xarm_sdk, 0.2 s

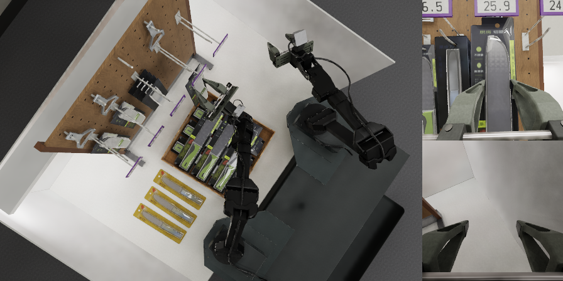R 288 -433 272, 75 -35 -56, -48 -87 -9, 69. L 408 -119 368, 90 -2 43, -2 -100 0, 38. Camera 251 54 1436, 3 -4 -100, -82 -57 0
right.set_servo_cartesian([287.7, -433.3, 272.3, -170.7, -55.4, -36.3])
right.set_gripper_position(849)
left.set_servo_cartesian([407.8, -118.9, 368.2, -0.5, -64.7, 179.3])
left.set_gripper_position(470)

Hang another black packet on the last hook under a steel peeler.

right.set_servo_cartesian([287.7, -433.3, 272.2, -170.6, -55.4, -36.4])
right.set_gripper_position(850)
left.set_servo_cartesian([414.7, -118.1, 367.1, -0.4, -64.6, 180.1])
left.set_gripper_position(0)
